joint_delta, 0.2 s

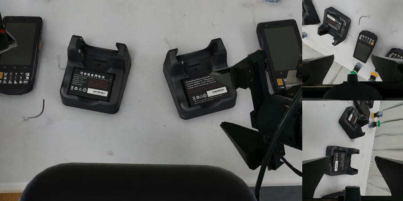R joints 10 100 43 19 -32 80, 396 -84 151, 56 64 -53, 50 24 83, 82. L joints 11 117 84 -33 28 -9, 475 254 144, 44 -40 -80, -12 86 -50, 83. Camera -9 4 849, 50 1 -87, 2 -100 0

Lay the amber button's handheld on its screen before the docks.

R502486456631442516501 L510544566463447560501
